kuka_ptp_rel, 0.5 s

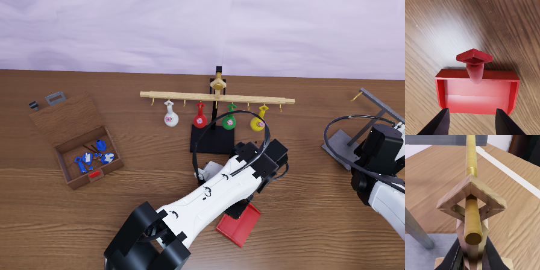R joints -13 97 51 11 35 18, 412 -438 161, 54 -70 -46, -77 -63 5, 14. L joints -48 120 99 -74 -4 -103, 271 -22 112, 0 10 -100, 83 -55 -5, 39. Camera 66 59 849, 47 -1 -88, 1 -100 2

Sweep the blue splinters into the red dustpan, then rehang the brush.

R: PTP_REL {A1 0.00, A2 0.04, A3 0.00, A4 0.11, A5 0.00, A6 0.13}
R: GRIP(0.0)
L: PTP_REL {A1 -0.18, A2 -0.27, A3 0.70, A4 -0.82, A5 -0.32, A6 0.08}
L: GRIP(40.3)
